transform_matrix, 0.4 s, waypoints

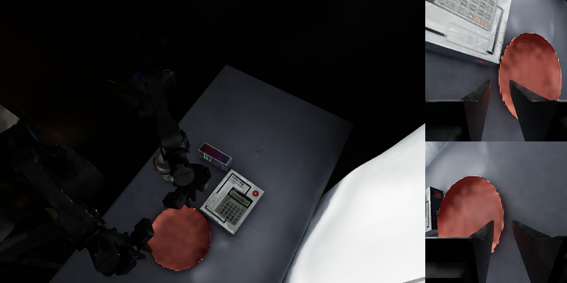R 461 -308 53, 56 21 -80, -29 -86 -43, 26. L 483 -107 54, 45 -32 -83, 13 -90 41, 26. Camera 683 -281 944, -26 39 -88, 83 55 0
right matrix: 0.775 -0.292 0.561 0.461 -0.473 -0.856 0.208 -0.308 0.419 -0.427 -0.801 0.053; gripper: 0.026
left matrix: 0.883 0.131 0.451 0.483 0.295 -0.901 -0.316 -0.107 0.365 0.413 -0.834 0.054; gripper: 0.026

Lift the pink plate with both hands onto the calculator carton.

right matrix: 0.776 -0.293 0.558 0.476 -0.473 -0.856 0.209 -0.301 0.416 -0.426 -0.803 0.027
left matrix: 0.884 0.131 0.449 0.495 0.296 -0.900 -0.320 -0.116 0.362 0.416 -0.834 0.027
